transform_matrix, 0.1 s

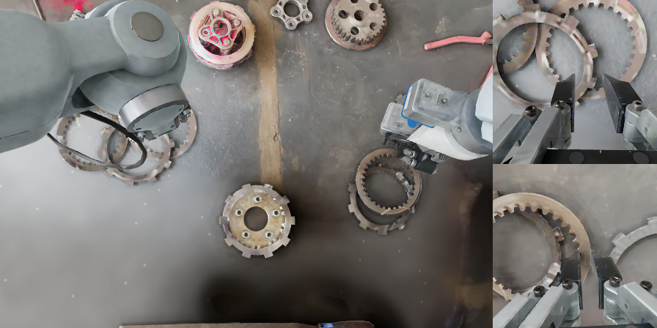R 463 -232 22, 0 -1 -100, 99 -10 0, 10. L 399 148 39, 0 0 -100, 65 -76 0, 25. Camera 280 52 699, 15 -6 -99, 23 -97 10
right matrix: 0.100 0.995 0.000 0.463 0.995 -0.100 -0.007 -0.232 -0.007 0.000 -1.000 0.022; gripper: 0.010
left matrix: 0.762 0.647 -0.005 0.399 0.647 -0.762 0.002 0.148 -0.002 -0.005 -1.000 0.039; gripper: 0.025

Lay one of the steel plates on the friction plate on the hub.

right matrix: 0.162 0.987 0.000 0.445 0.987 -0.162 0.002 -0.194 0.002 0.000 -1.000 0.053; gripper: 0.000
left matrix: 0.763 0.646 -0.005 0.399 0.646 -0.763 0.002 0.148 -0.003 -0.005 -1.000 0.039
